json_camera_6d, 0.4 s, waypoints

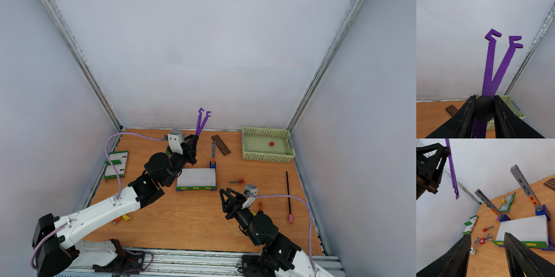R 64 200 648, -54 -60 59, 66 13 74, 37. L -55 -1 646, 46 -73 51, 82 13 -55, 21. Camera 895, 0 -63 -77
{"right": {"position": [0.064, 0.200, 0.648], "rotation": [0.525, -0.786, -0.327, 0.660, 0.133, 0.739], "gripper": 0.037}, "left": {"position": [-0.055, -0.001, 0.646], "rotation": [-0.335, -0.675, -0.657, 0.825, 0.127, -0.551], "gripper": 0.021}}

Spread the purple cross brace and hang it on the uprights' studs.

{"right": {"position": [0.065, 0.200, 0.648], "rotation": [0.525, -0.786, -0.327, 0.660, 0.133, 0.740], "gripper": 0.038}, "left": {"position": [0.035, 0.088, 0.660], "rotation": [-0.360, -0.776, -0.518, 0.731, 0.110, -0.674], "gripper": 0.000}}
